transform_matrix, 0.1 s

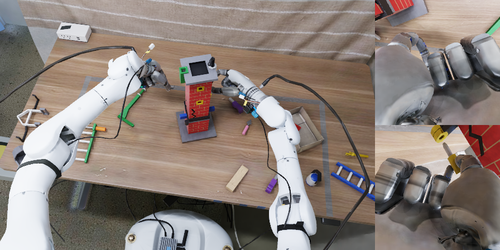R 709 -67 183, 1 81 -58, -100 1 0, 11, tips -44 -152 230, -44 -171 231, -20 -143 135, 1 -143 131, 21 -149 124. L 693 83 156, -32 -47 -82, 71 45 -54, 0, tips -57 161 212, -58 167 214, -32 149 122, -11 151 120, 9 156 112. Camera 32 -62 1116, 47 6 -88, 12 -99 0
right matrix: -0.009 -1.000 0.008 0.709 -0.579 0.012 0.815 -0.067 -0.815 0.003 -0.579 0.183; gripper: 0.011; thumb: -0.044 -0.152 0.230; index: -0.044 -0.171 0.231; middle: -0.020 -0.143 0.135; ring: 0.001 -0.143 0.131; little: 0.021 -0.149 0.124
left matrix: -0.626 0.711 -0.321 0.693 0.756 0.453 -0.472 0.083 -0.190 -0.538 -0.821 0.156; gripper: 0.000; thumb: -0.057 0.161 0.212; index: -0.058 0.167 0.214; middle: -0.032 0.149 0.122; ring: -0.011 0.151 0.120; little: 0.009 0.156 0.112

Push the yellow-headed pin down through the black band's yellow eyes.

right matrix: 0.000 -1.000 0.012 0.706 -0.599 0.009 0.801 -0.065 -0.801 -0.007 -0.599 0.178; gripper: 0.006
left matrix: -0.627 0.710 -0.321 0.693 0.756 0.454 -0.472 0.083 -0.190 -0.538 -0.821 0.156; thumb: -0.057 0.161 0.213
